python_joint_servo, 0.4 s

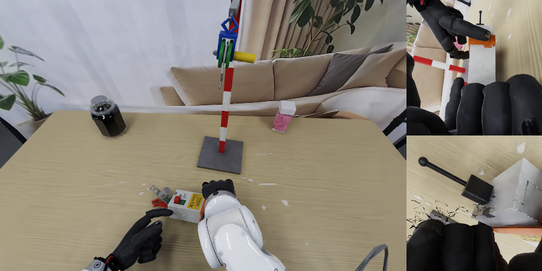R joints -93 -85 55 -105 -106 15 54, 384 -47 58, -4 26 -96, -96 25 11, 75, tips -18 -83 212, 2 -189 207, -4 -128 129, 4 -129 100, 23 -132 101. L joints 110 -40 -52 -109 -43 -10 15, 312 89 120, 37 -84 40, 64 -8 -77, 60, tips -36 120 201, -19 195 196, -21 139 96, -6 135 87, 10 128 81. Camera 161 -12 621, 68 1 -74, 0 -100 -1
right.servo_j([-1.619, -1.482, 0.960, -1.834, -1.857, 0.263, 0.948])
right.gripper.move(0.075)
right.move_thumb(-0.018, -0.083, 0.212)
right.move_index(0.002, -0.189, 0.207)
right.move_middle(-0.004, -0.128, 0.129)
right.move_ring(0.004, -0.129, 0.100)
right.move_little(0.023, -0.132, 0.101)
left.servo_j([1.916, -0.702, -0.906, -1.908, -0.742, -0.174, 0.262])
left.gripper.move(0.060)
left.move_thumb(-0.036, 0.120, 0.201)
left.move_index(-0.019, 0.195, 0.196)
left.move_middle(-0.021, 0.139, 0.096)
left.move_ring(-0.006, 0.135, 0.087)
left.move_little(0.010, 0.128, 0.081)

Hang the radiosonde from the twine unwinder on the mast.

right.servo_j([-1.583, -1.498, 0.969, -1.826, -1.849, 0.236, 1.011])
right.gripper.move(0.032)
right.move_thumb(-0.018, -0.084, 0.212)
left.servo_j([1.965, -0.744, -0.948, -2.040, -0.963, 0.021, 0.433])
left.gripper.move(0.064)
left.move_thumb(-0.035, 0.120, 0.201)
left.move_index(-0.019, 0.194, 0.196)
